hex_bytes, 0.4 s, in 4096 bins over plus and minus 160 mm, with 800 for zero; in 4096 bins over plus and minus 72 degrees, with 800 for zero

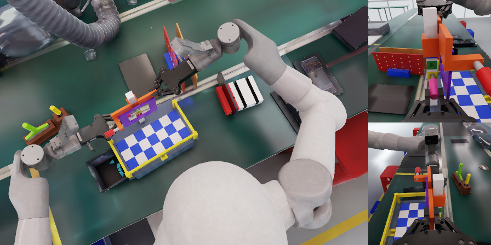R -85 756 323, -82 26 -51, -52 0 85, 7. L -207 854 267, 84 18 51, 52 0 -85, 14. Camera 1037, 0 96 29, 100 0 0

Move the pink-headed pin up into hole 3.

800800800800800800FFF7DC7FD72C800802801FFF
